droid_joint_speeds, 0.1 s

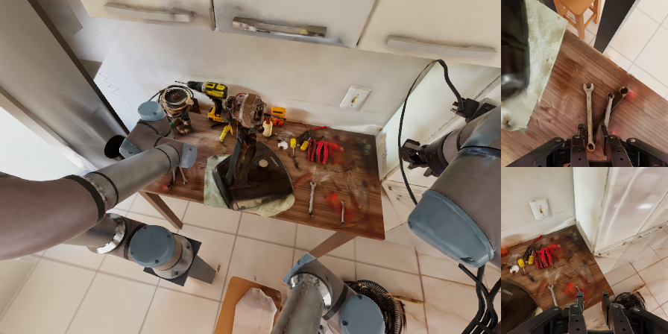R joints 66 -131 103 -90 -90 -183, 310 -296 497, 43 -19 -88, -35 -94 3, 27. L joints 92 -97 136 -128 -90 -39, 349 447 91, 0 1 -100, -66 75 0, 23. Camera -42 -6 911, 49 15 -86, 31 -95 1

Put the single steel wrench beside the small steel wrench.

[0.00, 0.00, 0.00, 0.00, 0.00, 0.00, 0.69, -0.12, 0.11, 0.29, -0.40, 0.00, -0.21, 0.74]
